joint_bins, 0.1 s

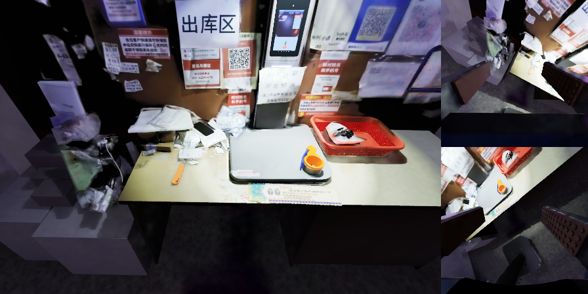R joints 99 -37 -144 -54 -144 -80, 249 -508 540, 57 -1 -82, -52 -78 -36, 75. L joints -92 -63 -141 98 -129 143, 322 525 529, 77 -2 -64, 30 -87 39, 75. Torso joints 149. Base. Head 0 39. Camera 18 1 775, 78 -1 -63, -1 -100 0

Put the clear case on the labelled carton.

128 128 128 128 128 128 254 128 128 128 128 128 128 255 128 132 128 128 128 128
